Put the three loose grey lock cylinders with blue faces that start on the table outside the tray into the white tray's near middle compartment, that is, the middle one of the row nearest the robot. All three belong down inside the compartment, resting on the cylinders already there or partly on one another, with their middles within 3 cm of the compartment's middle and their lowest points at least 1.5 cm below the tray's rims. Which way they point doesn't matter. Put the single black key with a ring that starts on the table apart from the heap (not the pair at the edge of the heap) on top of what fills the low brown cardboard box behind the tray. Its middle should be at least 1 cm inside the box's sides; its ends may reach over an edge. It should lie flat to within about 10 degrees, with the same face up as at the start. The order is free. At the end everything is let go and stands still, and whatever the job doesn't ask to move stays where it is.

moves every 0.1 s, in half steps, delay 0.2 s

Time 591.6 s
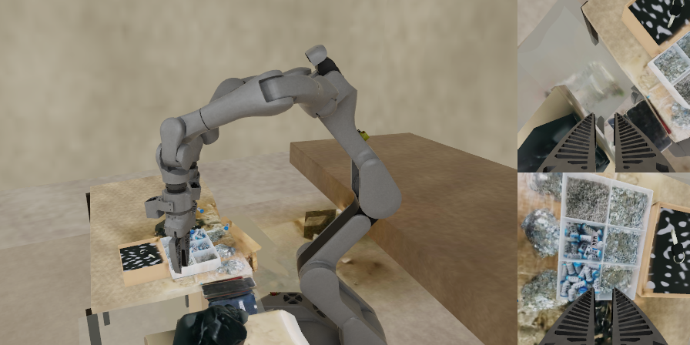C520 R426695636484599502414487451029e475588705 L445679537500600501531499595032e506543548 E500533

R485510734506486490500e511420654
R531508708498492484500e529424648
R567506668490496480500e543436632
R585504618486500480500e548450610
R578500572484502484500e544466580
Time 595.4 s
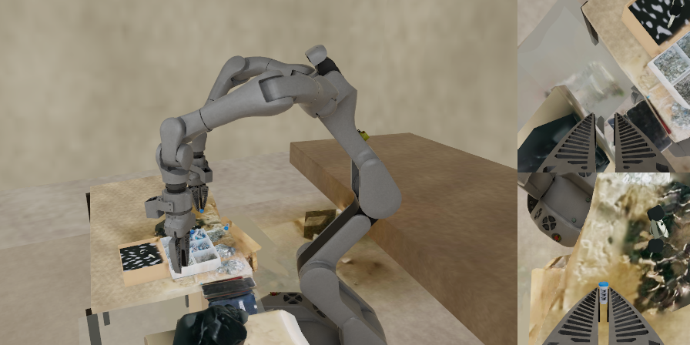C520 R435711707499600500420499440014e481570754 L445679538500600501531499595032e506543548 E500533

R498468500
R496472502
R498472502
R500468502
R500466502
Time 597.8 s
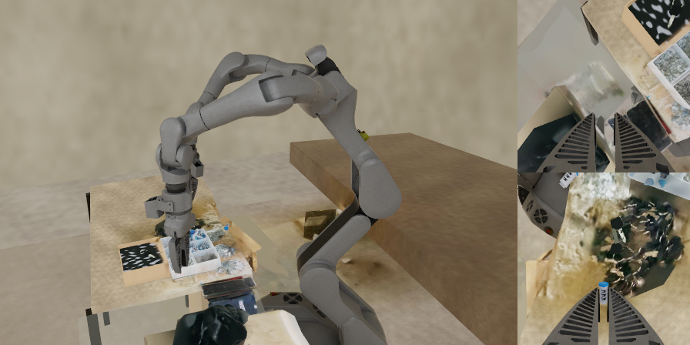C520 R422697692491599508421497439014e477568741 L445679538500600501531499595032e506543548 E500533

R559496268496508500500e497580342
R601496272490512494500e517576348
R629494292488514488500e532568364
R637492329488514482500e538556386
R620492372490512482500e536542414
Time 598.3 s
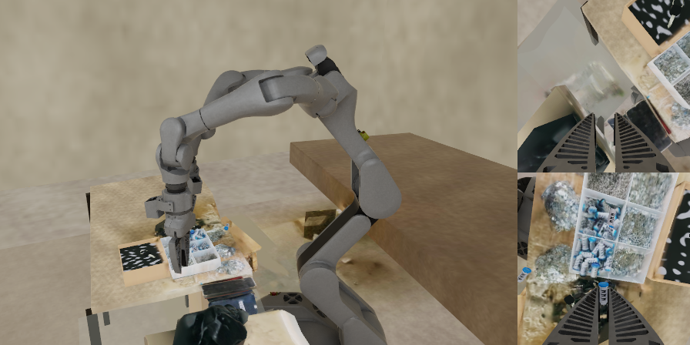C520 R432692638489599506416494446014e473584707 L445679538500600501531499595032e506543548 E500533

R576496424494508490500e526526448
R532502470e512512478
R506502492
R498500496
R498500496
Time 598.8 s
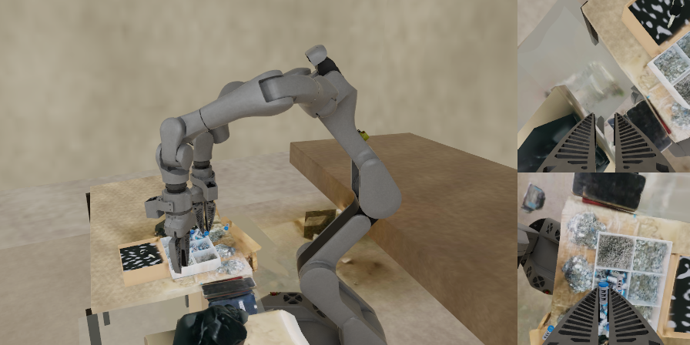C520 R452690616499600500412499453014e480592690 L445679538500600501531499595032e506543548 E500533

R498502496
R498502496
R498500496
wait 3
R500512498500504500500
R500524498500508500500
R502530500500510498500
R502532502500512498500
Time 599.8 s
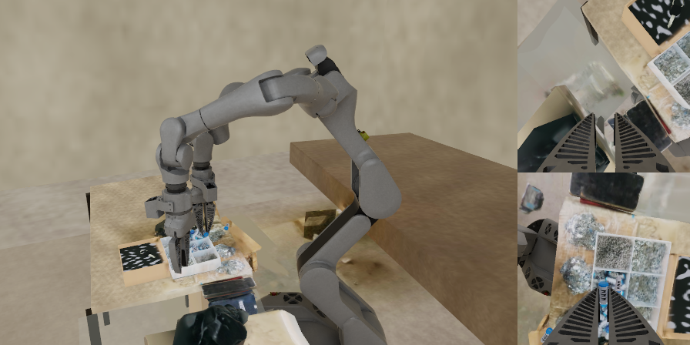C520 R452691615499600500411499454014e480593689 L445679538500600501531499595032e506543548 E500533

R500532502500512500500
R502530500500512500500e510510488
R504526500500506498500e508506490
R502522502
R504522500
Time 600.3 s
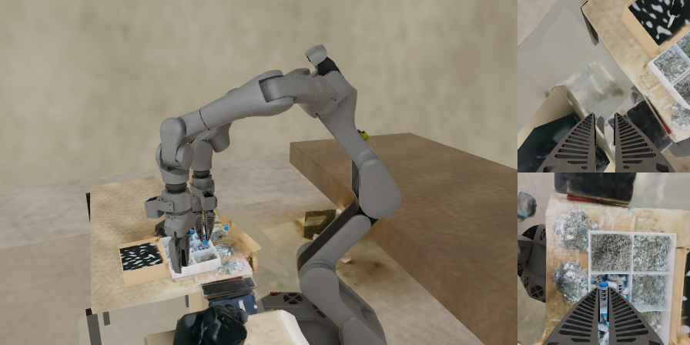C520 R451699615499600500407499463014e483598687 L445679538500600501531499595032e506543548 E500533

R504522500
R504520500
R502518500
R502516500
R502514500
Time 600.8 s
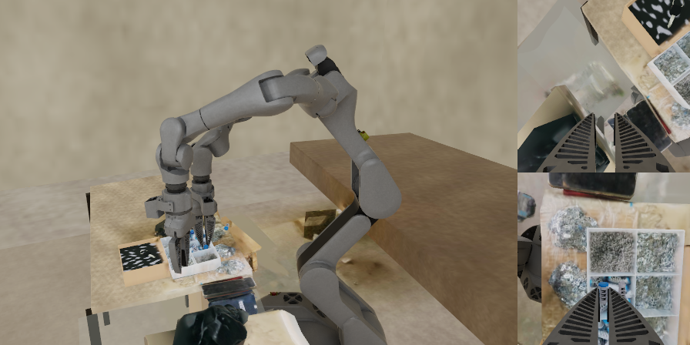C520 R452704615499600500407499464014e484600686 L445679538500600501531499595032e506543548 E500533

R502510500
R500506500
R500504500
R500504500
R500504500502500500514
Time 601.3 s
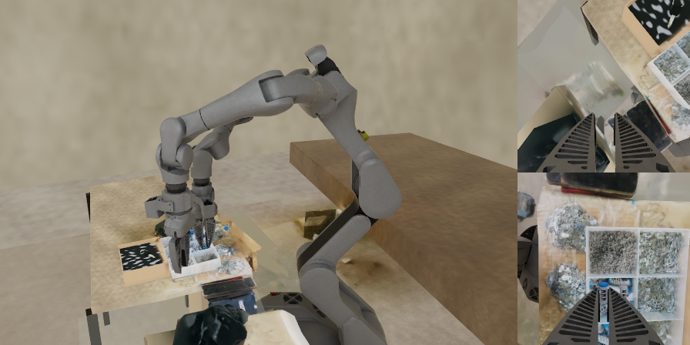C520 R452705615499600500407499464014e485601686 L445679538500600501531499595032e506543548 E500533

R502502500502500500506
R504500498
hold
hold
hold
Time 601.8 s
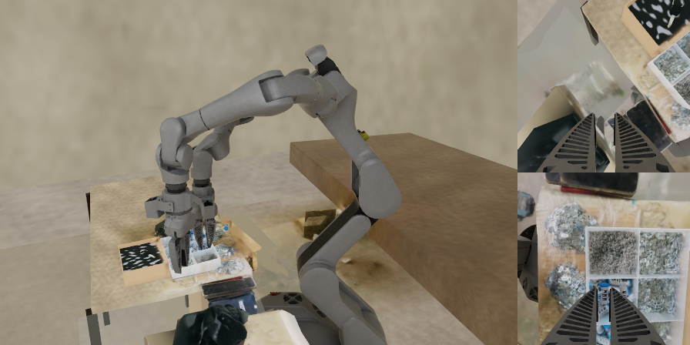C520 R452706615499600500407499463020e485601685 L445679538500600501531499595032e506543548 E500533

hold
R500492500
R500484500
R498474502
R496468502
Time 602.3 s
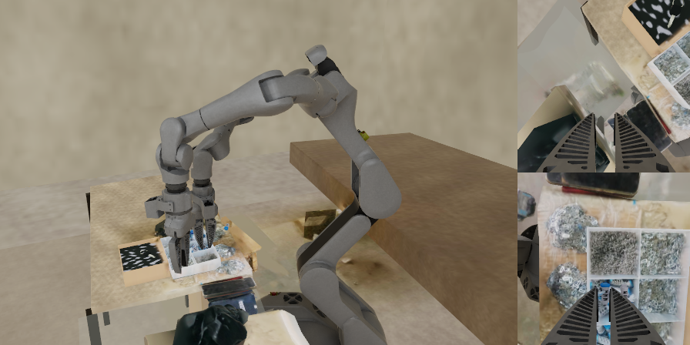C520 R452705615500600501407500463020e485601685 L445679538500600501531499595032e506543548 E500533

R498472502
R498472502500502500505
R500468502500502500505
R498466502
R498478502
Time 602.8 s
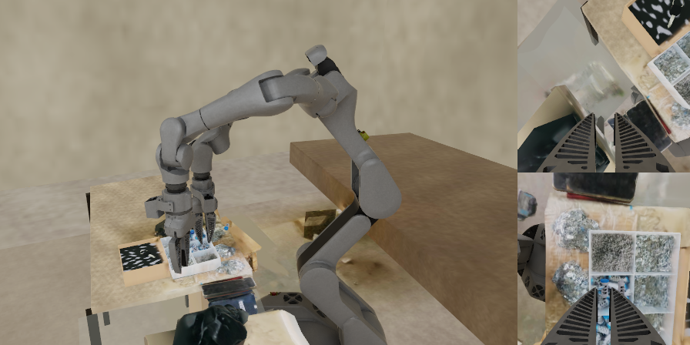C520 R452699615499600501407499463022e483597686 L445679538500600501531499595032e506543548 E500533

R498478502500502500507
R502472500500502500507
R500466500
R500476502
R498490502
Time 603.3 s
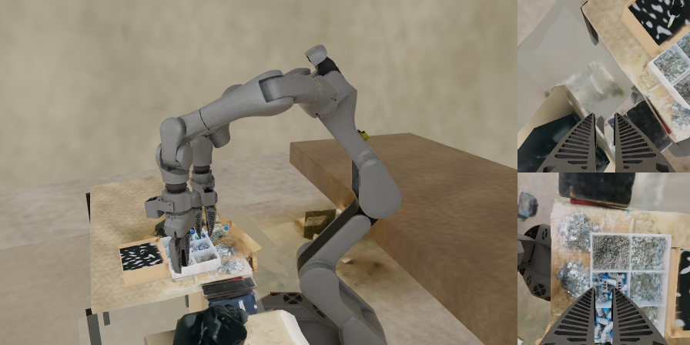C520 R452692615499600501407499463029e481594687 L445679538500600501531499595032e506543548 E500533

R500496502
R502496502e496488502
R502496502e496488502
R496496498
hold
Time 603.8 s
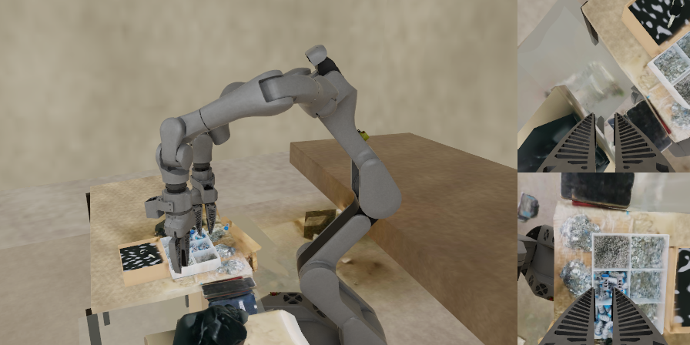C520 R452691615499600501407499463029e481592687 L445679538500600501531499595032e506543548 E500533

hold
hold
hold
hold
hold
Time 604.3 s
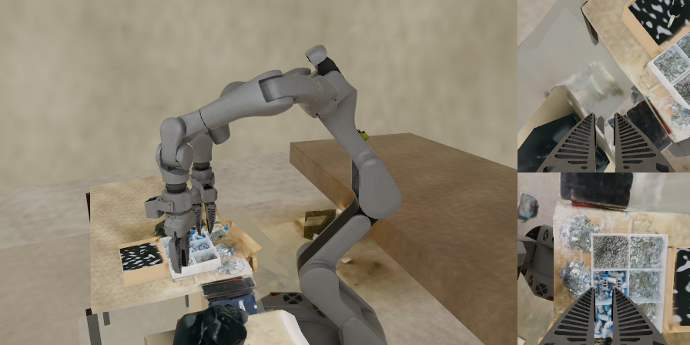C520 R452691615499600501407499463029e481591687 L445679538500600501531499595032e506543548 E500533

hold
R500500502e496498506
R498502504498500500500e494494510
R498504508e488490518
R496504514496500500500e484484526
R498504518494502500500e480478534
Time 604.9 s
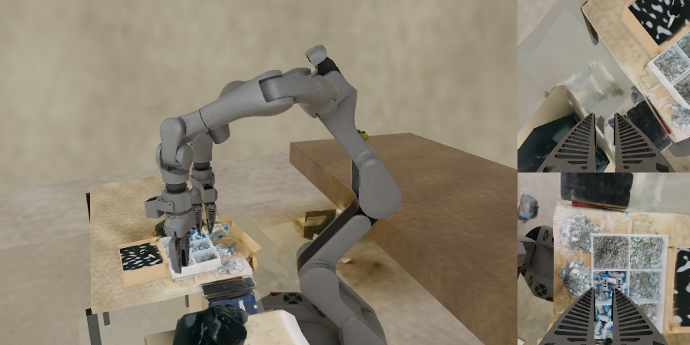C520 R452691615499600500407499463029e480590688 L445679538500600501531499595032e506543548 E500533

R496506528496504502500e478472538
R498506534496504502500e480468542
R500504540494506500500e478464548
R502502548496510500500e480460552
R504500556496514500500e482456552
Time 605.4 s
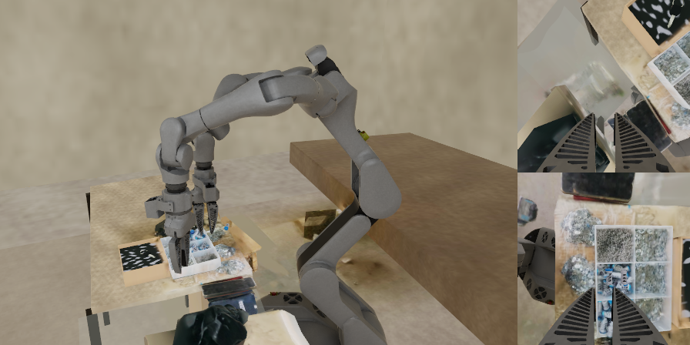C520 R453694621499600496406498466029e476584697 L445679538500600501531499595032e506543548 E500533

R510498562498516500500e486454556
R512496570498520502500e488454556
R516494574500522500500e492452558
R518492578502522500500e496454556
R520488578502524500500e500456554
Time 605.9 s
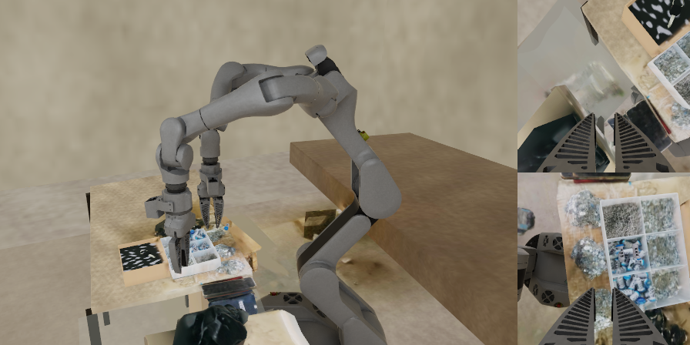C520 R457695637499600493402498481029e472574710 L445679538500600501531499595032e506543548 E500533

R524488578504524500500e502458552
R522486574504522500500e504462546
R524486568506520500500e506466542
R522486560506520500500e506472536
R520488552504516500500e506478532
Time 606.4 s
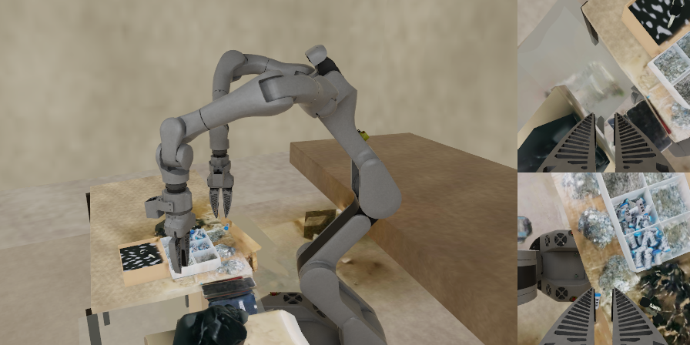C520 R464693656499600497400499501029e472564723 L445679538500600501531499595032e506543548 E500533

R514490538504510500500e506482524
R508492522502506500500e504490512
R504498510e502496506
R502500504
hold
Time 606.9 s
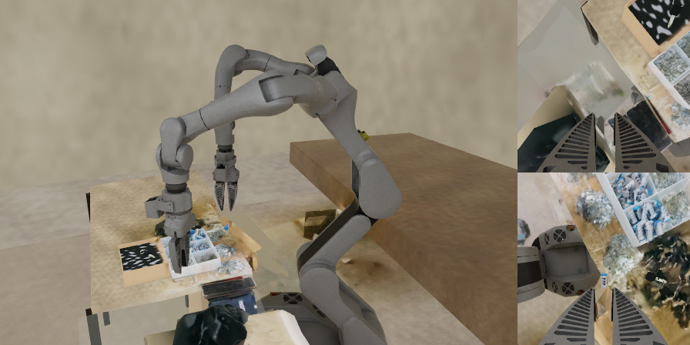C520 R468691666499600501401499512029e473559729 L445679538500600501531499595032e506543548 E500533

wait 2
R502512504
R502524504
R502530504
R498532502
R498528502
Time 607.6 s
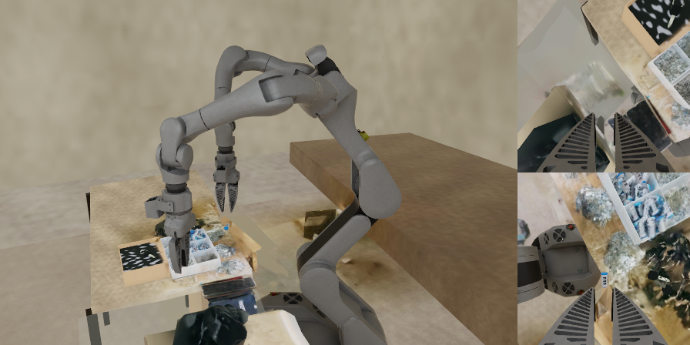C520 R468693667499600501401499513029e473561729 L445679538500600501531499595032e506543548 E500533

R500528502
R500532502
R500534502
R500532504
R500528502
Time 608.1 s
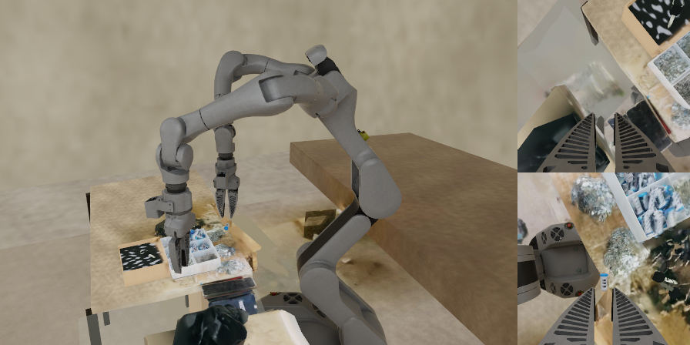C520 R468700668499600501401499513029e473565729 L445679538500600501531499595032e506543548 E500533

R498528500
R498528500
R500526500
R502522498
R500518498
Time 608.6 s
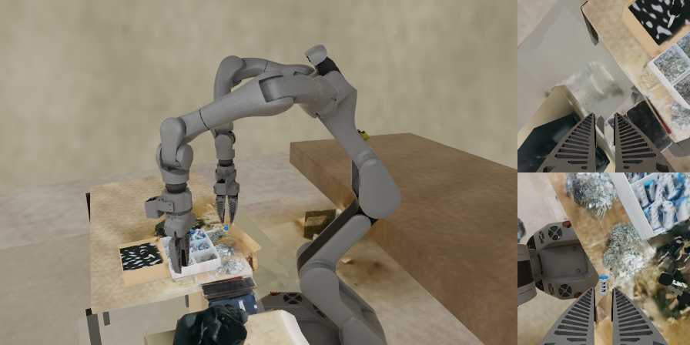C520 R468707668499600501401499513029e472570729 L445679538500600501531499595032e506543548 E500533

R500514500
R498508500
R498506500
R498504498500498500495
R500504498500498500495
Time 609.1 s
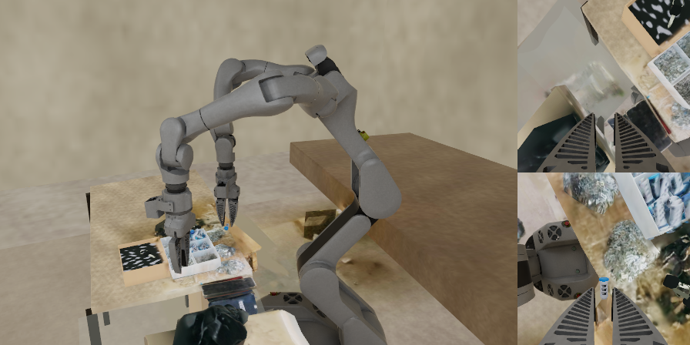C520 R468709668499600501401499513029e472572728 L445679538500600501531499595032e506543548 E500533

R500504500500498500490
R500504500500498500490
R502502500500500500490
R500502500500500500493
R500502500500500500493
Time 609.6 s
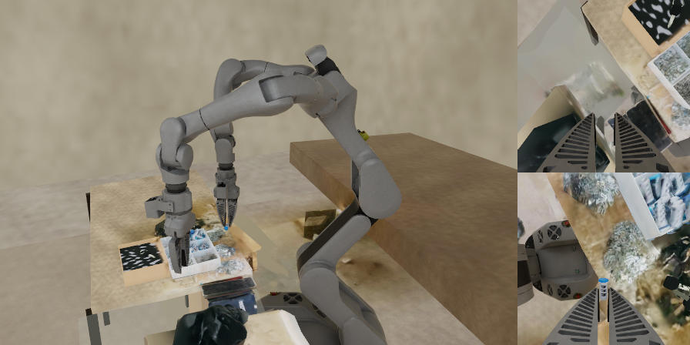C520 R468710668499600500401499512014e472572728 L445679538500600501531499595032e506543548 E500533

R502500500500500500495
R502500500500500500495
R502488500500500500505
R502476500
R498468500
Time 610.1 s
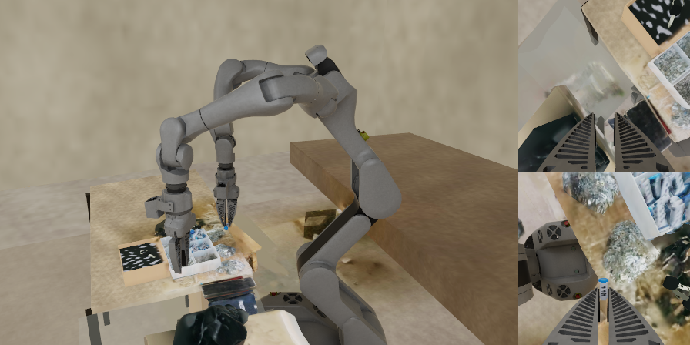C520 R468710668499600500401499512014e472572728 L445679538500600501531499595032e506543548 E500533

R496468504
R498468504
R500466502
R500466502
R500468504
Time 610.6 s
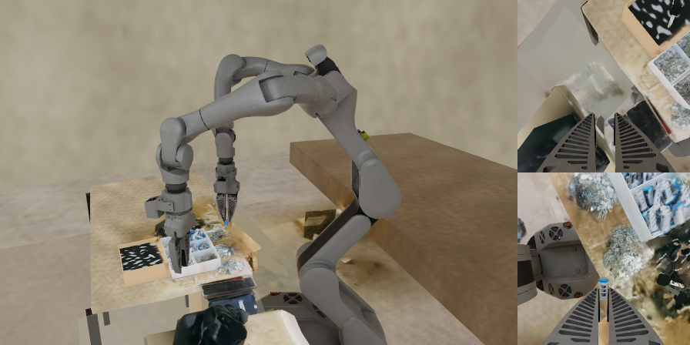C520 R468703668499600500401499512014e472568729 L445679538500600501531499595032e506543548 E500533

R500468504
R500468504
R500466504
R500468502
R500480502
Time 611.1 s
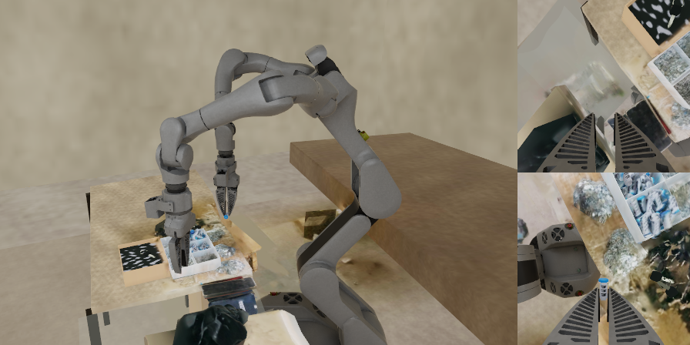C520 R468696668499600500401499512014e473563730 L445679538500600501531499595032e506543548 E500533

R500490504
R502494504
R502496502
R502496502
R502496502
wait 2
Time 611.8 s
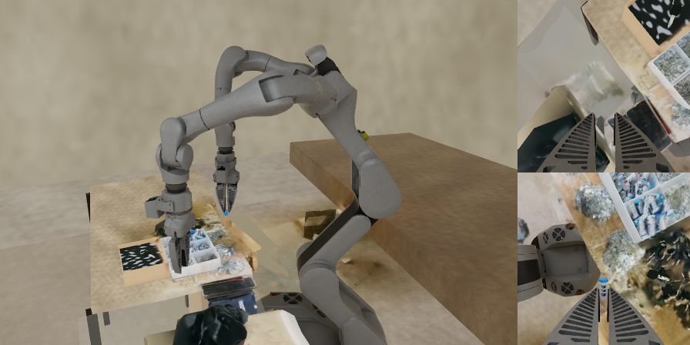C520 R468693668499600500401499512014e473560730 L445679538500600501531499595032e506543548 E500533

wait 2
R498500496e500502498
R490502484498496500500e498504492
R480506468496492500500e496510484
R470510450492486502500e494518476
R466512438492482502500e494522470
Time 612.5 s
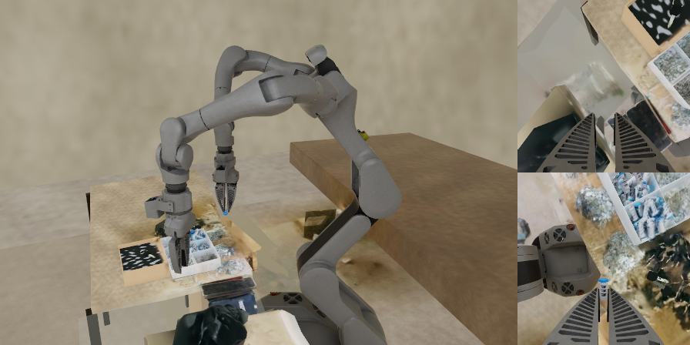C520 R467693666500600500401500510014e473561729 L445679538500600501531499595032e506543548 E500533

R464512424490480502500e492528462
R462512416490478502500e494532456
R464512412492476502500e494534452
R468510412494474502500e496538448
R472508416494472500500e500540448
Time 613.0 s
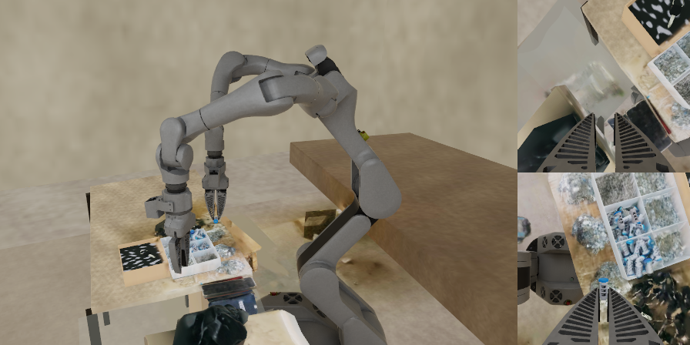C520 R458694649498600493400498493014e472566721 L445679538500600501531499595032e506543548 E500533

R476506422496472500500e502540450
R478502428500474500500e506540446
R482502438502476500500e508540446
R486502448504478502500e510538450
R488500458506480502500e512536452
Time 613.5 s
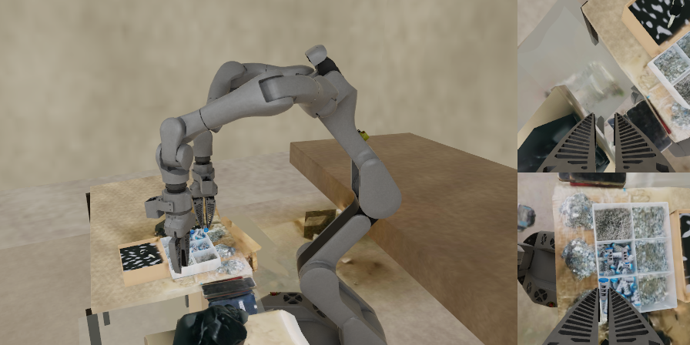C520 R450694631500600491405497470014e472575708 L445679538500600501531499595032e506543548 E500533

R492500466506482500500e514534456
R494500474506486500500e514532462
R496500480508488500500e514528466
R498500486506490500500e512522470
R500500488504494500500e510516480
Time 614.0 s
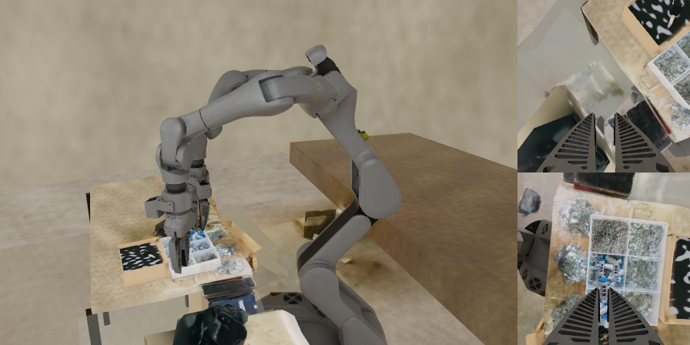C520 R446692623499600497410498456014e475582697 L445679538500600501531499595032e506543548 E500533

R498502494e506510488
R500504496e502506494
R498504498
hold
hold
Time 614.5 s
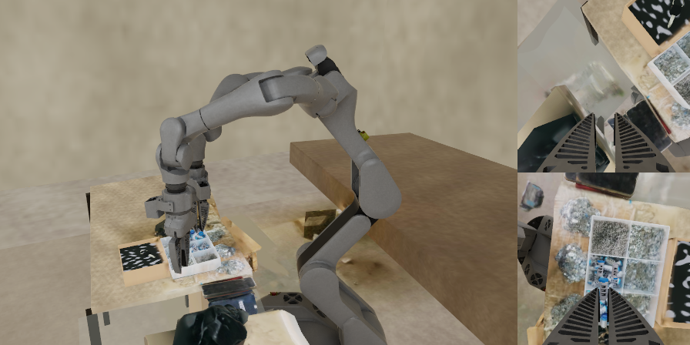C520 R446692621500600500411500454014e477585693 L445679538500600501531499595032e506543548 E500533

hold
hold
hold
R498512500500504500500
R496524500500510500500
R496530502502514502500
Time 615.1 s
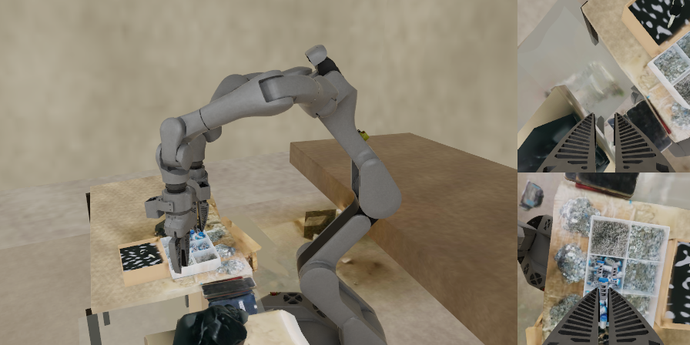C520 R445693621500600500411499454014e477586693 L445679538500600501531499595032e506543548 E500533

R496532502502516500500
R500526502500514500500
R502524504500508500500
R506522502
R502524502
